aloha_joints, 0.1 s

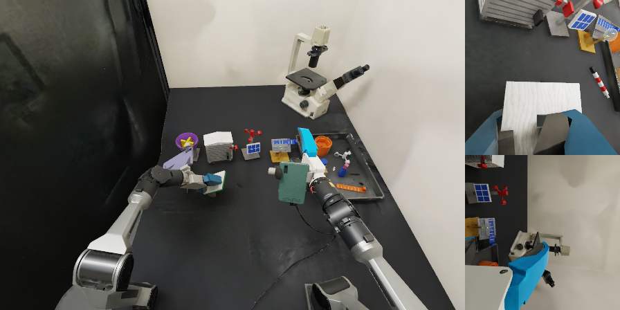R joints 15 54 -42 -32 6 82, 420 -227 303, 96 11 -26, 26 -2 96, 113. L joints -7 88 -66 -47 45 146, 398 78 130, 51 -53 -67, -7 -80 59, 85. Camera -112 -6 858, 66 1 -75, 1 -100 -1
[-0.116, 1.541, -1.152, -0.814, 0.785, 2.556, 0.56, 0.265, 0.941, -0.739, -0.554, 0.111, 1.434, 0.75]

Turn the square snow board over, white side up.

[-0.163, 1.506, -1.109, -0.715, 0.736, 2.614, 0.49, 0.223, 0.903, -0.779, -0.353, 0.311, 1.225, 0.76]
